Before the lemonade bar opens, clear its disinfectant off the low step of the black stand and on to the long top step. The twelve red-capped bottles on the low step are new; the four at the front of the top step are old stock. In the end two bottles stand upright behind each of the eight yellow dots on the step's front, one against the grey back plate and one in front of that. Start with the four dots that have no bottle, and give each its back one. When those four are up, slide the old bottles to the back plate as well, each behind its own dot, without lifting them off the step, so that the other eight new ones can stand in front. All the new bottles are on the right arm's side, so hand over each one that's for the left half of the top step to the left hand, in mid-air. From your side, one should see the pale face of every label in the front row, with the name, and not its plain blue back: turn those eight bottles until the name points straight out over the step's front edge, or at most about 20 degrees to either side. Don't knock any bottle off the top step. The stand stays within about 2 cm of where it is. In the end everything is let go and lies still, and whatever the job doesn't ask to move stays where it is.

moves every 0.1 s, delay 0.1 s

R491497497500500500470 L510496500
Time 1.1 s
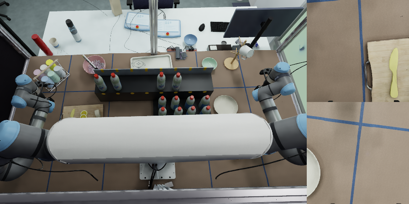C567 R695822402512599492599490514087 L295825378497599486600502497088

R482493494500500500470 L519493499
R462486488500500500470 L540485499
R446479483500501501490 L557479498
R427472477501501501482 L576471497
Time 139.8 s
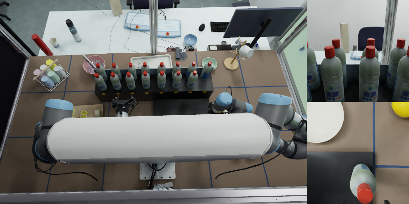C567 R590816353500600500502500400057 L443792388498534594600500502087

hold
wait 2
R503506500
R506512500
R507520500
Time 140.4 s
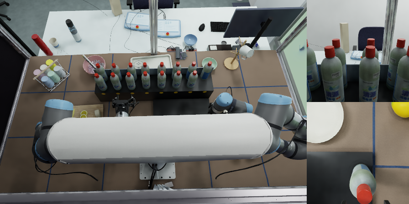C567 R590817353500600500502500400057 L443792388498534594600500502087

R507528500
R505527500
R503525500
R502518500
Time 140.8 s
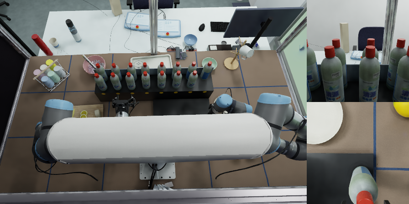C567 R591822353500600500502500400057 L443792388498534594600500502087

R501512500
R501507500
R501504500
R500502500
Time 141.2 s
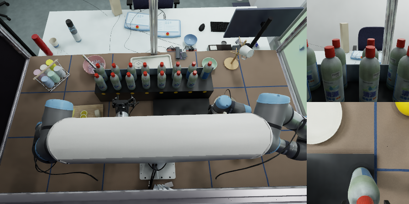C567 R592826353500600500502500400057 L443792388498534594600500502087

hold
hold
hold
hold
R500498500500500500460
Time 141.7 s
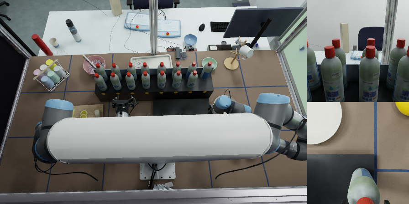C567 R592826353500600500502500400057 L443792388498534594600500502087

R500498500500500501460
R500498500500500501460
R500498500
R500499500500500500460
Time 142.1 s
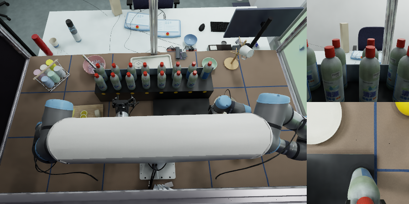C567 R592826353500600500502500400043 L443792388498534594600500502087

R500499500500500500460
R500499500500500500460
R500500500500500500460
hold
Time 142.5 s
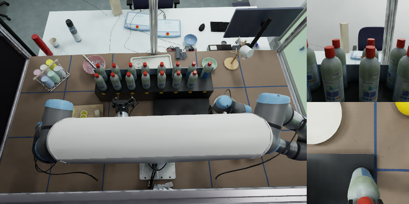C567 R592825353500600500502500400039 L443792388498534594600500502087

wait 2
R500490501
R500480502
R500461509500490500490
R500446516500481500490
R500447520500471500490
R501453522500465500490
